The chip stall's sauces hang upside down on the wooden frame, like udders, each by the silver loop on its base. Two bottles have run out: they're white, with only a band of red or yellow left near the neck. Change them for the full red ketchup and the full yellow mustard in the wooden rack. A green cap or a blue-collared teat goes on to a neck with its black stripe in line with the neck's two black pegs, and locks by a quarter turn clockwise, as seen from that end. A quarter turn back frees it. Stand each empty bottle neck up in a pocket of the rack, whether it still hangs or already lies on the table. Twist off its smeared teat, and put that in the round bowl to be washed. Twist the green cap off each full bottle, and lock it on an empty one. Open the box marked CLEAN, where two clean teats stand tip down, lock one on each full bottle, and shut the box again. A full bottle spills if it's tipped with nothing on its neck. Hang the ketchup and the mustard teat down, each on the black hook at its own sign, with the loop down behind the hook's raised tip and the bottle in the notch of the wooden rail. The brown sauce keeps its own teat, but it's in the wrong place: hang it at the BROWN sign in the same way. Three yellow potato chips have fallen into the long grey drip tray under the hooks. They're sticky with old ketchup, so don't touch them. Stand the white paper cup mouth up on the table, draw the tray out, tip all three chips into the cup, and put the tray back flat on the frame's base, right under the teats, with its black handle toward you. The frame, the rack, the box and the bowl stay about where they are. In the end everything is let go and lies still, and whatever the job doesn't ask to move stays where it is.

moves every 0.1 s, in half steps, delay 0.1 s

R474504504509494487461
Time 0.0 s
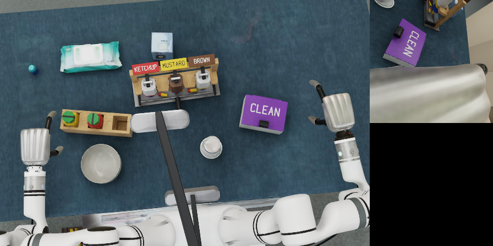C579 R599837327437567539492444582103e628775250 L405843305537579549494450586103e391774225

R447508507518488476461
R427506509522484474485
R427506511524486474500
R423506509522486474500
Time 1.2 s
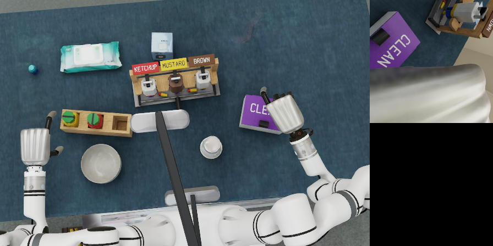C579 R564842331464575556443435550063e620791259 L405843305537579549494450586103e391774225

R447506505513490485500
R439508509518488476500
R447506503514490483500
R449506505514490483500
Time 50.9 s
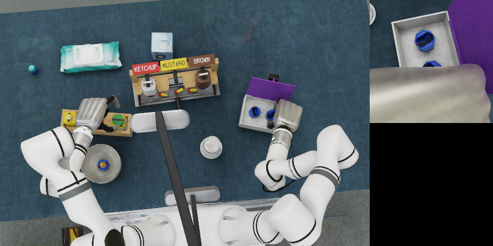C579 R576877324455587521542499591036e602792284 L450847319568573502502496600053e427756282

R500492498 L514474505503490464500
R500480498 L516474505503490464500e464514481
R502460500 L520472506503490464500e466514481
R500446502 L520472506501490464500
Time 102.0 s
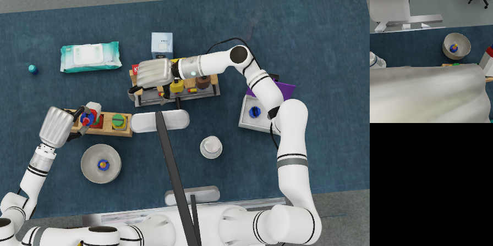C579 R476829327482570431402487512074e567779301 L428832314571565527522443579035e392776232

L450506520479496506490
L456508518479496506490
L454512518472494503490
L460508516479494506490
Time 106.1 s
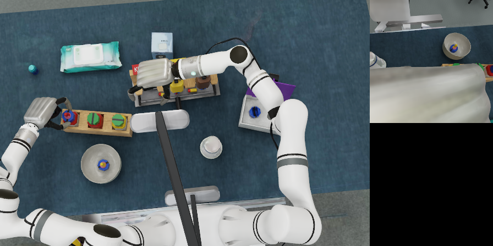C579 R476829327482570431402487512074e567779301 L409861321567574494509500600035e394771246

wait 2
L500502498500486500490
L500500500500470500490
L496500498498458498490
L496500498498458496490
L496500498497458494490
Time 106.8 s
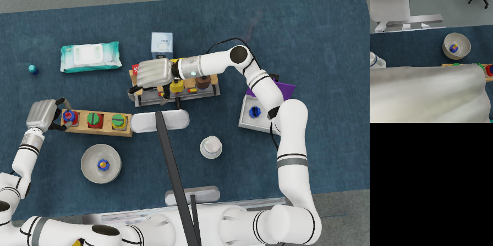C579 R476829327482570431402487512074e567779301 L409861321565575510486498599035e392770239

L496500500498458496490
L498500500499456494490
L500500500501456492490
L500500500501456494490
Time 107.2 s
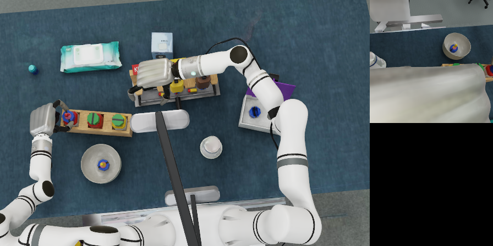C579 R476829327482570431402487512074e567779301 L409861321560575528459499591035e392772235

L500500502500458496490
L500498502500460496490
L500498502500460498490
L500500502500460500490
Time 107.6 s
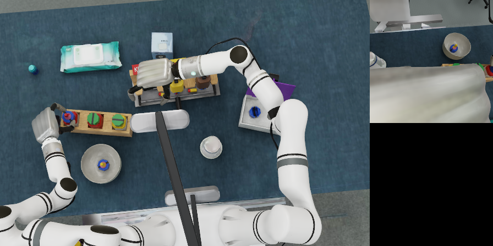C579 R476829327482570431402487512074e567779301 L409861321551574544435500576035e394779240

L502500502500460498490
L502498502502460498490
L502498502502460500490
L504500500500462500490
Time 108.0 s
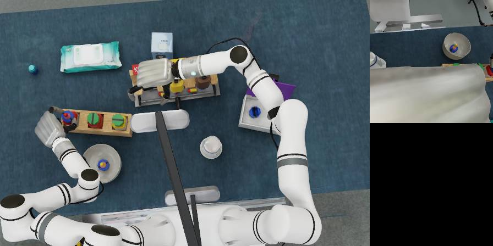C579 R476829327482570431402487512074e567779301 L409861321536574557416499554035e400789247

L502500500500462500490
L502500502500462498490
L504500502500462498490
L504500500500462500490
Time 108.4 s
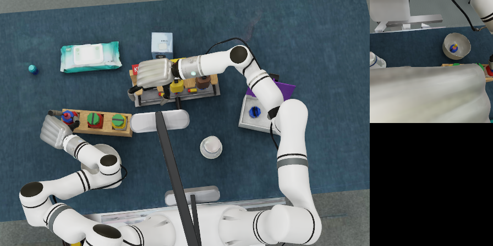C579 R476829327482570431402487512074e567779301 L408861322519573565404500529035e409799255

L504500500500462500490
L504492500500478500490
L504482500500494498490
L500462500
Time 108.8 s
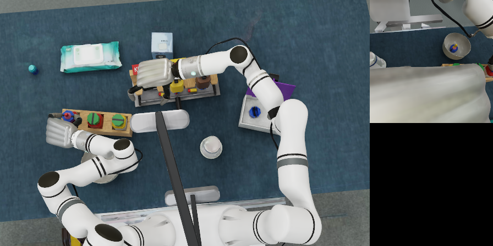C579 R476829327482570431402487512074e567779301 L409860321509574567401500513035e416803261

L498446502
L514462477493496493490
L530482453483492484490e493456530
L528492456485492485490e493442537
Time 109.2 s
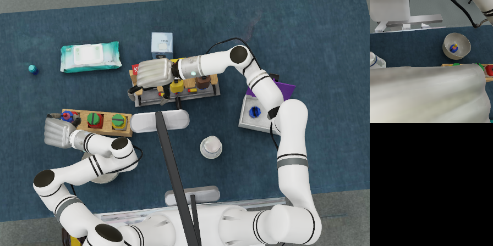C579 R476829327482570431402487512074e567779301 L413853317512576564401507509035e415798264

L526508460488494495490
L536528457492492495490
L545536452488494495490
L529522468492496497490e526484528
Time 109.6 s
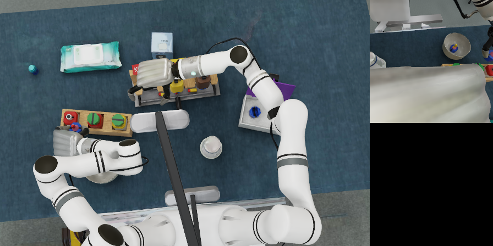C579 R476829327482570431402487512075e567779301 L419857308512579560401513503035e418791272

L529520466498494504490
L538524459505492511490
L549532448503492510490
L531518467499496508490
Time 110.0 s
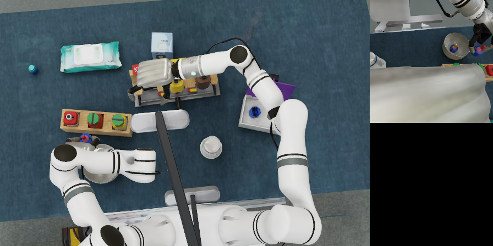C579 R476829327482570431402487512075e567779301 L426861300504577563400508496035e429792278

L530510463505494511490e572506525
L534506455513490515490e594514523
L532510459503496510490
L514524483
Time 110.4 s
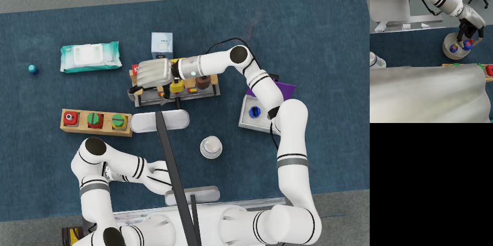C579 R476829327482570431402487512075e567779301 L432863292495574567400501491035e443794282

L502534496e530502503
L504538498e534496507
L502530498
L502522498502500502490
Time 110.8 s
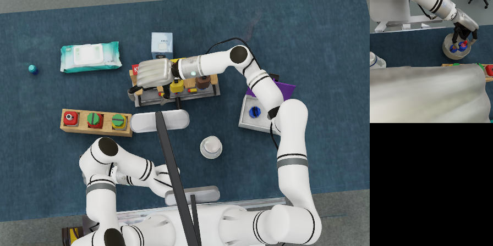C579 R476829327482570431402487512075e567779301 L432870292494574567400501491035e449795283

L502518500e528494505
L502516500e529486509
L502514502
L502514502
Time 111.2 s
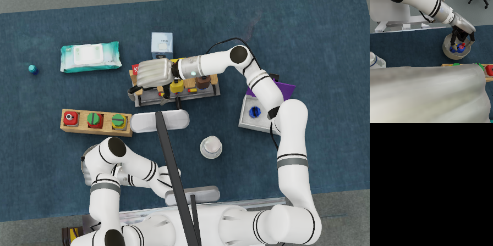C579 R476829327482570431402487512075e567779301 L432873292493573568400500490035e453795283

L502516500
L500514500e520492504
L500510498e521486508
hold
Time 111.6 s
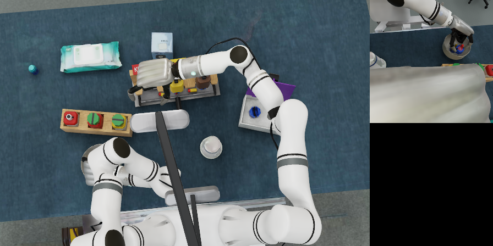C579 R476829327482570431402487512075e567779301 L433876292493573568400500491035e455795283

hold
hold
hold
L500500500500500500518
L500500500500500500518
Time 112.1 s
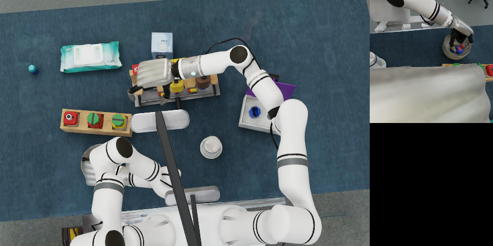C579 R476829327482570431402487512075e567779301 L433876292493573568400500491035e456794284

L500486500500500500516
L500474500500500498505
L500448502e498454520
L500430504e500440522
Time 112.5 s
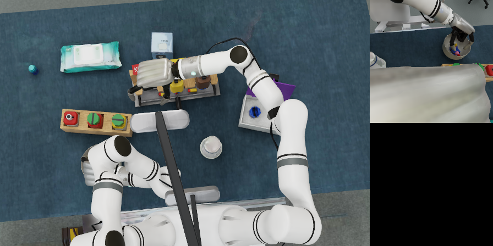C579 R476829327482570431402487512075e567779301 L433870291494573568400501491042e455790285

L483436529502516500516
L467448553504530500516
L460454563504536500509
L460456563504536500500
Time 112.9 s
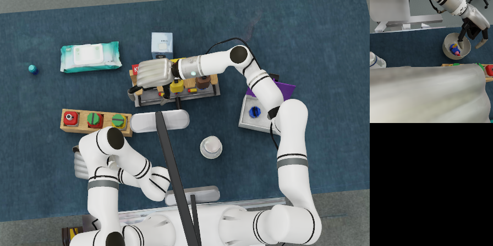C579 R476829327482570431402487512075e567779301 L428859299506573569400500508053e451778288

L462458561506536501500
L467462557504536500500
L481478532502522500500
L483480529504522500500
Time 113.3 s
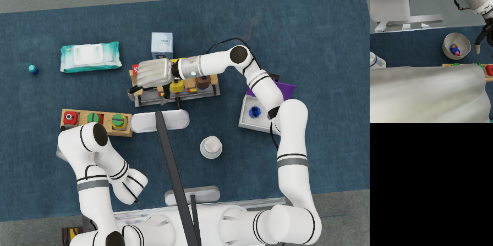C579 R476829327482570431402487512075e567779301 L421852310521571568405499530053e443768289

L481478536502532500500
L476472540504536504500
L483478535502538504500
L490484527500538504500
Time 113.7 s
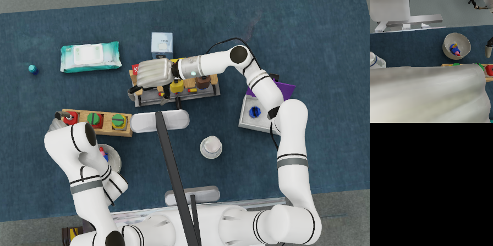C579 R476829327482570431402487512075e567779301 L418847317536570561415497553054e437763287

L492486523502538504500
L499492514499538506500
L501496510499536506500
L505498509499536506500
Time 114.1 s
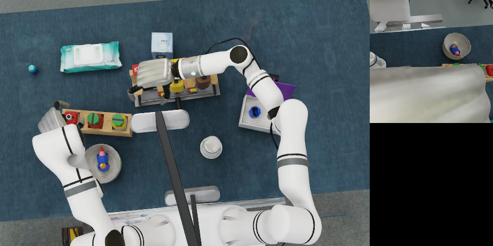C579 R476829327482570431402487512075e567779301 L418845321548572550433494574054e432760285

L508500505497536508500e473496488
L512502501497538508500e475494488
L512502501497536508500
L516506497495536508500
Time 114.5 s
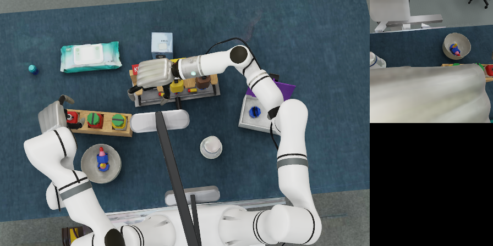C579 R476829327482570431402487512075e567779301 L420846322555576535455492589054e428760284

L518508498495536508500
L518510496493536507500
L519510494493536507500
L521512494493536507500
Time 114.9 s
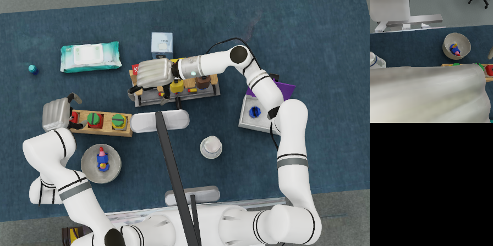C579 R476829327482570431402487512075e567779301 L424847322558580517480494598054e428760284

L519512494493530507500
L517510493493522505500
L512508495496518502500e494496497
L511508493496516502500e492498495
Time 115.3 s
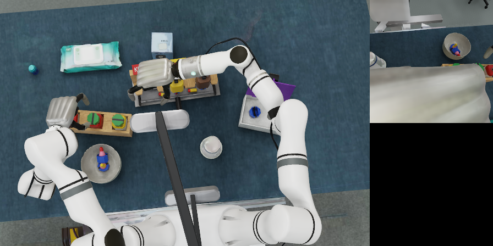C579 R476829327482570431402487512075e567779301 L427849321557582504498497600054e429760284

L509508493496514504500
L509508495498516504500
L511508495498516504500
L507506495498508502500
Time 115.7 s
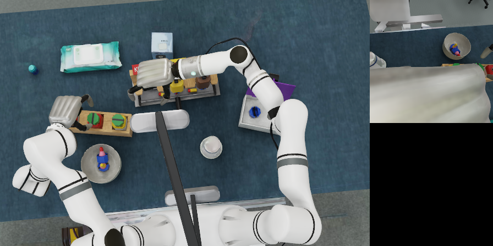C579 R476829327482570431402487512075e567779301 L429851320554584496508499600054e428760284

hold
hold
hold
L500524500
L500550500
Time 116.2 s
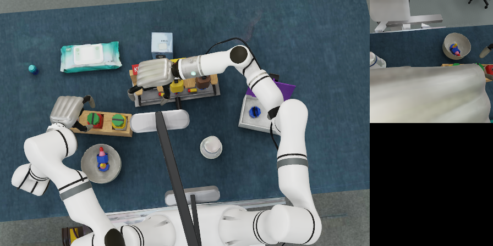C579 R476829327482570431402487512075e567779301 L429852320554584495510499600054e428762284

L500550496
L500536496
L498520500
L498512500
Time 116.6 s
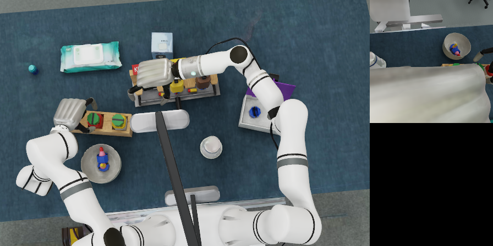C579 R476829327482570431402487512075e567779301 L429860319554584495510500600054e427768284

L500506500500500500460
L500502500500500500460
L500500500500500500467
L500500500500500500470
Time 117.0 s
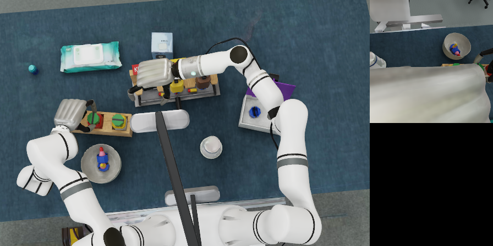C579 R476829327482570431402487512075e567779301 L429861319554584495510500600034e427769284

L500500500500500500470
L498500500500500500470
L500500500500484500490
L500500498500468500490
L500500500500462498490
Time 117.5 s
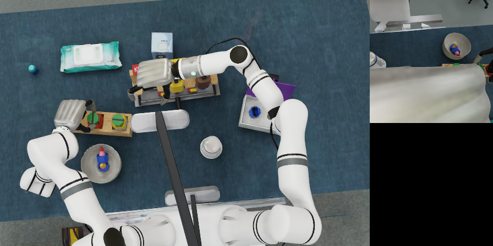C579 R476829327482570431402487512075e567779301 L429861319554584501499500600035e428768284

L500500500500462498490
L500500500500460500490
L502500500500460500490
L502500500500462500490e512496505
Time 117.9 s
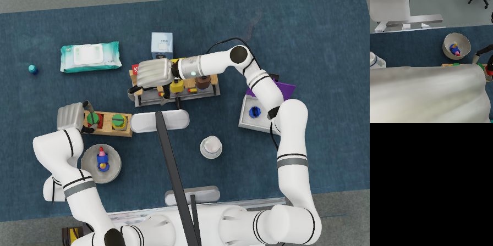C579 R476829327482570431402487512075e567779301 L429861319552584516471499596035e432767286

L502500498500462500490e512496503
L500500498500460498490
L502500498500462498490
L502500498500462500490
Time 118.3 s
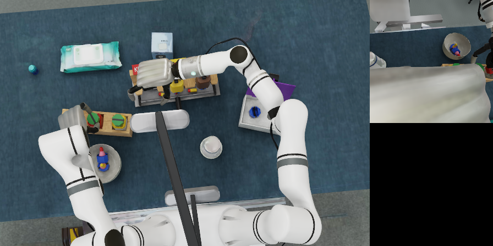C579 R476829327482570431402487512075e567779301 L429861319546583530446499584035e436767287

L502500498498462500490
L502500498498462500490
L502500500500462500490
L502500498500462500490
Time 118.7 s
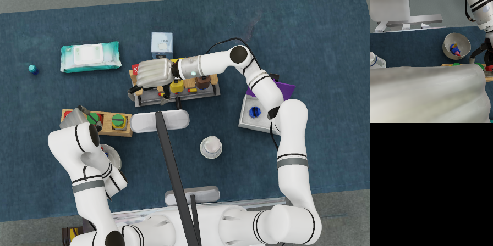C579 R476829327482570431402487512075e567779301 L429861319536584541425500566035e441767289

L502500498500462500490
L502500498500460500490
L502500498500460500490e512510501
L502500498500462500490e508512501
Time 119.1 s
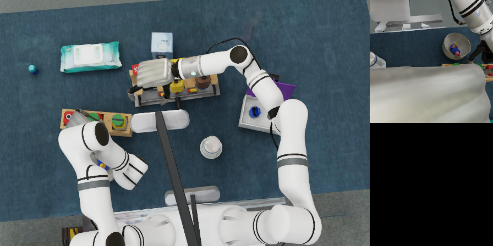C579 R476829327482570431402487512075e567779301 L429861320523584549410499543035e446768289

L500500496500462498490
L500500496500462498490
L500500498500462500490
L502492498500478500490
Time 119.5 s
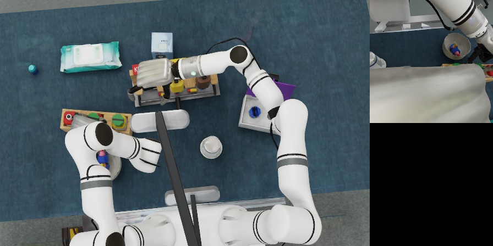C579 R476829327482570431402487512075e567779301 L429861320509583554401500517035e448769290

L502482496500494500490
L498462498
L498448502
L469460505496494500490
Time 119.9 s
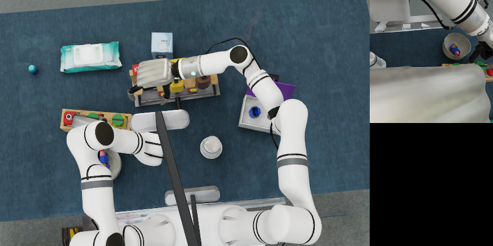C579 R476829327482570431402487512075e567779301 L429855319508583554401500515035e447766289

L443480507494492499490
L437490508494490497490
L451492506496492498490
L459492504502494500490e467496491
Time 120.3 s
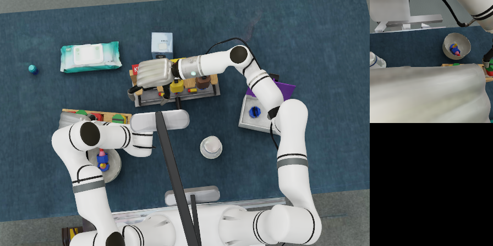C579 R476829327482570431402487512075e567779301 L419852320507586551400502509035e440761288

L466496501504496502490e472504493
L472496501
L478496502502496500490
L482496500502498500490
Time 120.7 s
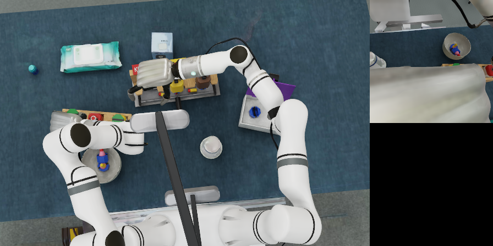C579 R476829327482570431402487512075e567779301 L414851321505585553400501507035e436760287

L484496501504498502490
L484496501
L484498501
L482498500502498500490
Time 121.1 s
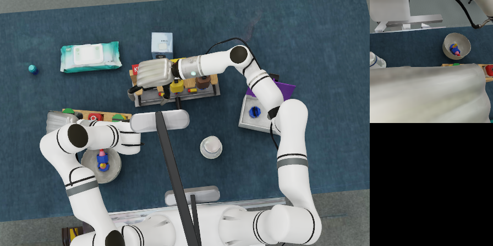C579 R476829327482570431402487512075e567779301 L411851321504584554400500506035e435760286

L488498499
L494498499
hold
hold
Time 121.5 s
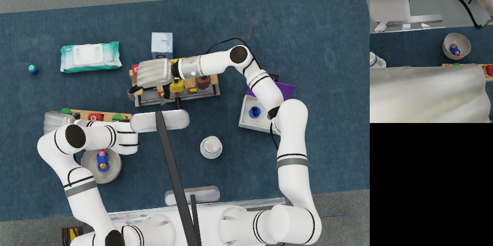C579 R476829327482570431402487512075e569778300 L410851321504584555400501506035e434761286

hold
R522506498501514494470 L498518502
R545514496499528488470 L498540502504500500490
R570524502503534484486 L500540498
R574524505505536484500 L500528498
